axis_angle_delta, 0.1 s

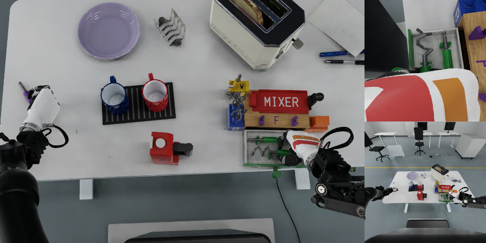R 344 -240 54, -2 51 -86, 99 -13 -10, 15, tips -49 112 194, -57 150 212, -55 106 159, -75 108 152, -96 111 146. L 499 451 43, 20 44 -87, 80 -59 -12, 22, tips 34 114 188, 39 170 196, 42 129 142, 58 138 132, 77 146 123. Camera 166 35 1075, 26 -1 -97, -3 -100 0

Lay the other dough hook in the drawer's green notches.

right position: 0.0 0.0 -0.3; rotation: -0.22 -0.30 0.93 0.1; gripper: 0.0; thumb: 0.0 0.0 0.0; index: 0.0 0.0 0.0
left position: 0.1 -0.1 0.1; rotation: -0.63 -0.78 0.01 0.2; gripper: 2.7; thumb: 0.0 0.1 0.0; index: 0.0 -0.1 0.0; ring: 0.0 0.0 0.0
